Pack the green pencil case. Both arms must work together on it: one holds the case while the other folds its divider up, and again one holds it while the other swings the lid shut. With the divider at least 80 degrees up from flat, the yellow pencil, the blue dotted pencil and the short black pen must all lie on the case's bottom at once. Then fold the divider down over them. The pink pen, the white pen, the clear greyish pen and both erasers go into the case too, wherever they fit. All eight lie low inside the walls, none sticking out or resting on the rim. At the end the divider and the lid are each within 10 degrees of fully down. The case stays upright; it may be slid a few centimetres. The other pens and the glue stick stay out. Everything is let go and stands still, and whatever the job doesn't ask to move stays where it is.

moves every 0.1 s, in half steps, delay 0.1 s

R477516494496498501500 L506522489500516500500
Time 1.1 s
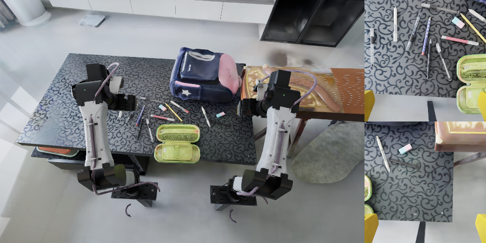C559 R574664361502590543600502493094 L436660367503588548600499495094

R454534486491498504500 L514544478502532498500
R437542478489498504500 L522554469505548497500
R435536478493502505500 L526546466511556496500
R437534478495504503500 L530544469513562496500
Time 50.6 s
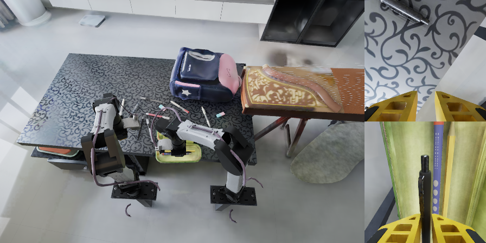C559 R496722338503600499499501600008 L426713358499600499535499406015

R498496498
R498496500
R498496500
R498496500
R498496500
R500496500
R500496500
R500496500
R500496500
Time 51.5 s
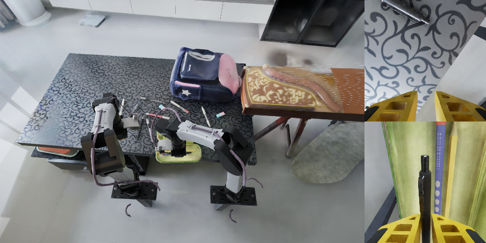C559 R495722338503600499500501600008 L426712358499600499535499406015

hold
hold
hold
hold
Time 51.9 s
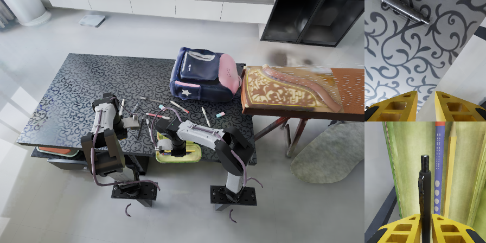C559 R495722338502600499500501600008 L426712358499600499535499406015

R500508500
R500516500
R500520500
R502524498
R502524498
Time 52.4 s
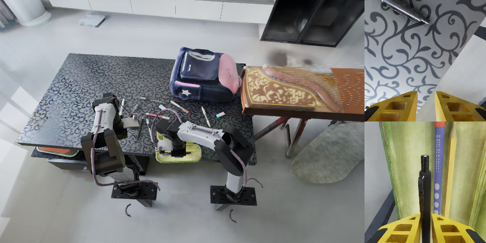C559 R495724338501600500500500600008 L426712358499600499535499406015

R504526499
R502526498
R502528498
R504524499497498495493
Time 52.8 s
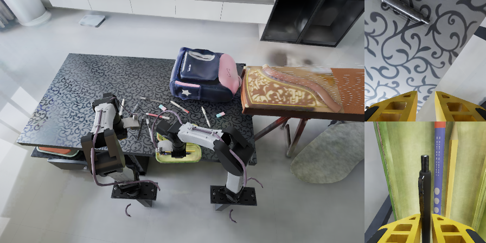C559 R495726338500600501500499600008 L426712358499600499535499406015

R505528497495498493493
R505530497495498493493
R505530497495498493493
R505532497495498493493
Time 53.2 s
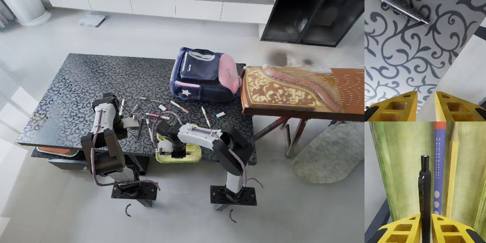C559 R495727338500600501500499600008 L426712358499600499535499406015

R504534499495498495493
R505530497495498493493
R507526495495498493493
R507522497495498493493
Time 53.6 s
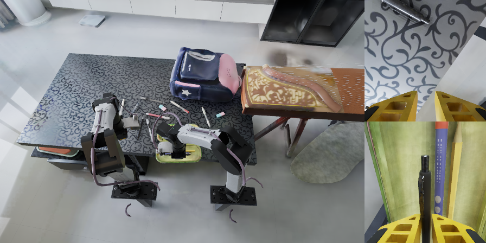C559 R495729338500600501500499600008 L426712358499600499535499406015

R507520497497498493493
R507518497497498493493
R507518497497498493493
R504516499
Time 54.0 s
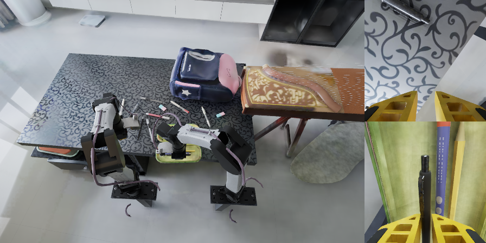C559 R495730338501600500500500600008 L426712358499600499535499406015

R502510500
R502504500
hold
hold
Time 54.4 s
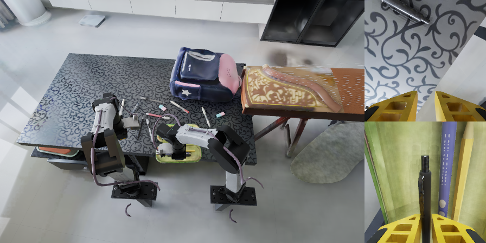C559 R495732338502600499499501600008 L426712358499600499535499406015

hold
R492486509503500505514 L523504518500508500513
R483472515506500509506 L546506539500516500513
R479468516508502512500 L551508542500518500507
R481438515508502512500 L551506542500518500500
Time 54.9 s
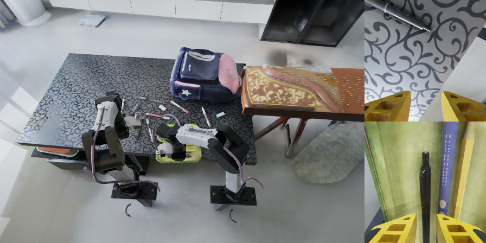C559 R495732338502600499499501600016 L429713361499600498531498405027

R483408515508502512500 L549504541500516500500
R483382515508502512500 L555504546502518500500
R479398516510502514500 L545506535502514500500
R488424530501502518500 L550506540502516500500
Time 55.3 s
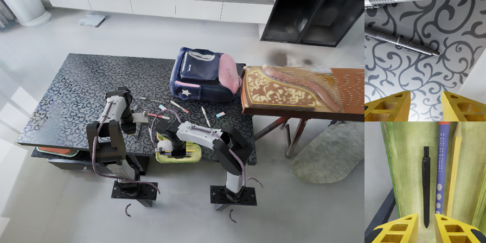C559 R495721338501600500499500600014 L437714368499600497520497402027

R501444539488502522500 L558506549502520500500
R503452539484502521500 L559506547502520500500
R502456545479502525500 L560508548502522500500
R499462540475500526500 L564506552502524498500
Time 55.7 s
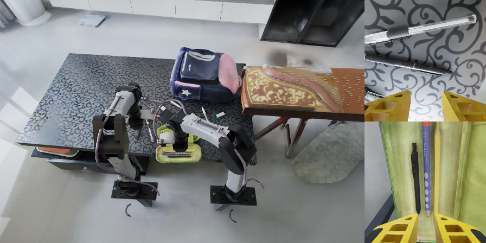C559 R497716343496600494500506600014 L444715374498600497511497401027

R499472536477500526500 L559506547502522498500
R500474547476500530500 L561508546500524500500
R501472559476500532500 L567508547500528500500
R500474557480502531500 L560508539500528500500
